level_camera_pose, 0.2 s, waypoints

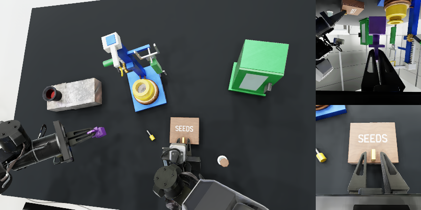R -76 664 6, 4 57 82, 100 0 -5, 22. L -318 528 30, 81 47 35, -39 -2 92, 5. Camera 703, -23 96 18, 97 23 0
R481666251504557582600500495022 L420632258581547535461498592005

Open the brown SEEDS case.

R481666252504557582600500495022 L420632258581547535461498592000
